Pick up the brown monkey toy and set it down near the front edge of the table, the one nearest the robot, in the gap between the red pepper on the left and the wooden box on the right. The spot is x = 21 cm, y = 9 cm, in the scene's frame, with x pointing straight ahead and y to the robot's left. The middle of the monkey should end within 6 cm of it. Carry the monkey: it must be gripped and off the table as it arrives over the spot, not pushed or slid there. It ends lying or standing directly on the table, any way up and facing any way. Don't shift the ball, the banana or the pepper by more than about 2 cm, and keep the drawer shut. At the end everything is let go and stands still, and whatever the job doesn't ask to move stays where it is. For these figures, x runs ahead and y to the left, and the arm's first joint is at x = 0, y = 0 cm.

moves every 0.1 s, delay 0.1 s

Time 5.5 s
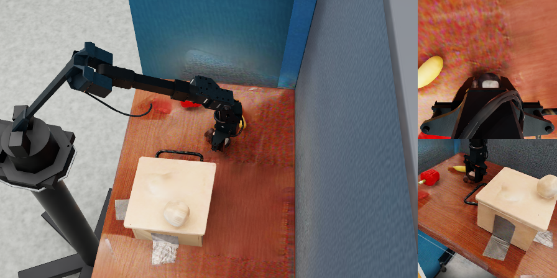C559 R509740393500600501534499594034

R487467500
R491479501
R497490500
R499496501
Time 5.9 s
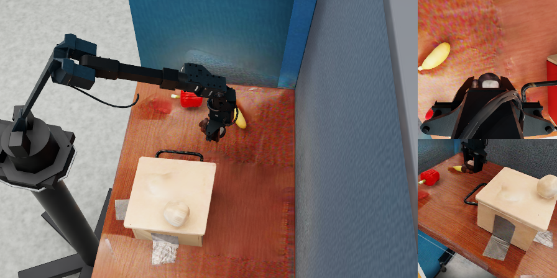C559 R507731393502600502534498594034

R499496501
R499496501
R500496501
R500497500
R500497500
hold
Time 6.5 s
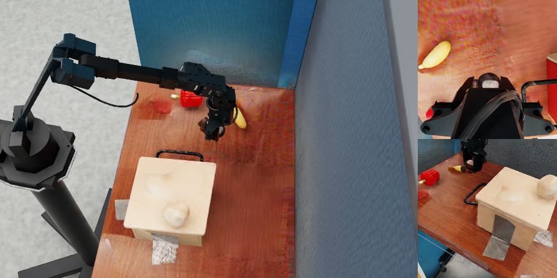C559 R506730393502600502534498594034

hold
hold
hold
R486500500
R472501500
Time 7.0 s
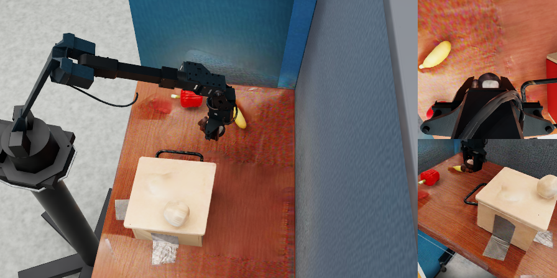C559 R505730393501600502534498594034

R467498501
R466496502
R466496502
R480497502
